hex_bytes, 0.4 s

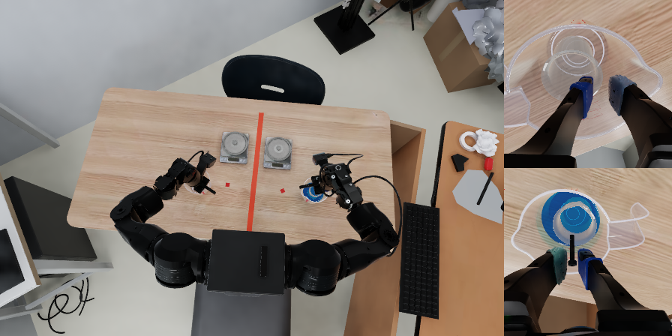R 246 1062 261, 0 100 3, 98 0 20, 7. L -170 1111 279, 12 99 -1, 82 -11 -56, 14. Camera 1182, 1 96 30, 100 -1 0

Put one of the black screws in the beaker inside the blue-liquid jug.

81980F94C8067F37FCFFF8A47FC5FA81E8517FFDAB
